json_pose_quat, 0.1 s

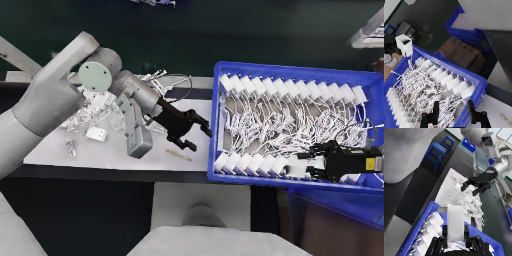R 218 -200 236, -4 96 -29, 81 20 55, 25. L 268 30 203, -41 -76 -50, -52 65 -55, 48. Camera 159 37 767, 23 2 -97, 4 -100 -1
{"right": {"position": [0.218, -0.200, 0.236], "rotation": [0.287, -0.358, -0.719, -0.523], "gripper": 0.025}, "left": {"position": [0.268, 0.030, 0.203], "rotation": [0.316, 0.163, -0.852, 0.385], "gripper": 0.048}}

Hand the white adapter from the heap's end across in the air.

{"right": {"position": [0.227, -0.246, 0.209], "rotation": [0.242, -0.371, -0.784, -0.434], "gripper": 0.000}, "left": {"position": [0.280, 0.041, 0.176], "rotation": [0.226, 0.152, -0.915, 0.297], "gripper": 0.049}}
